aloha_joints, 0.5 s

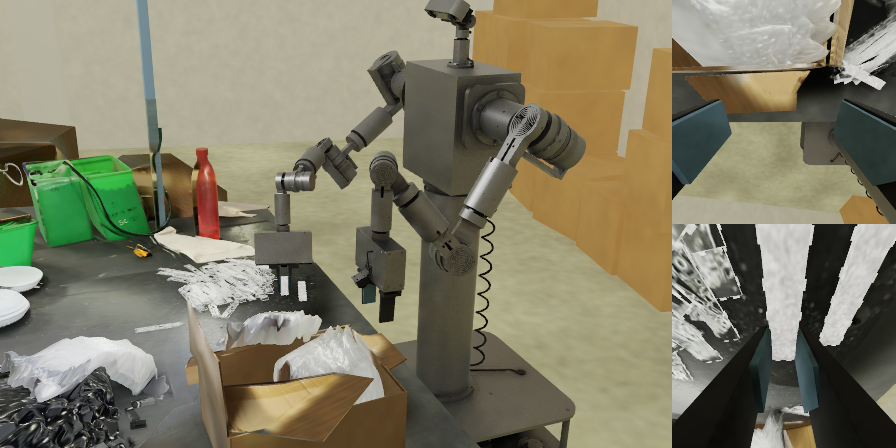R joints 148 -103 16 43 57 -68 -21, 454 -77 35, 7 25 -97, -96 28 0, 18. L joints -122 -88 107 -110 -15 139 -25, 396 412 194, 3 1 -100, 0 -100 -1, 82. Camera 949 1674 876, -32 -88 -34, -94 34 0
[-2.137, -1.529, 1.864, -1.925, -0.268, 2.423, -0.433, 1.00, 2.580, -1.805, 0.279, 0.748, 1.001, -1.183, -0.363, 0.22]

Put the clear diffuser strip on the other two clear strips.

[-2.137, -1.529, 1.864, -1.925, -0.268, 2.423, -0.433, 1.00, 2.574, -1.775, 0.278, 0.839, 0.985, -1.218, -0.313, 0.00]
